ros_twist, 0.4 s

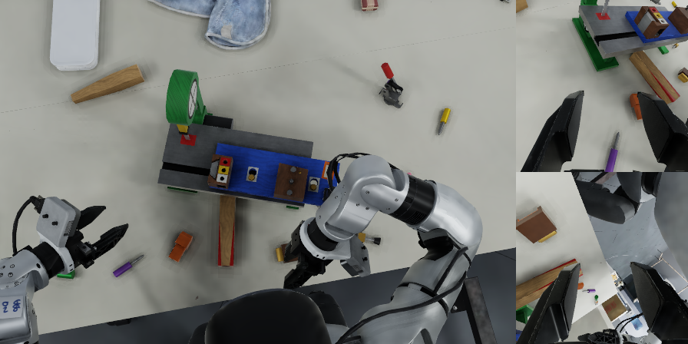R 132 -52 95, -31 51 -80, -83 26 49, 44. L 266 202 110, 45 -72 -52, -72 -64 26, 48. Camera 81 8 926, 25 -5 -97, -21 -98 0

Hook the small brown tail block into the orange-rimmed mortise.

right_twist: {linear: {x: 0.064, y: -0.044, z: -0.063}, angular: {x: -0.64, y: -0.77, z: 0.59}}
right_gripper: {position: 0.045}
left_twist: {linear: {x: 0.000, y: 0.000, z: 0.000}, angular: {x: 0.01, y: 0.00, z: 0.00}}
left_gripper: {position: 0.049}
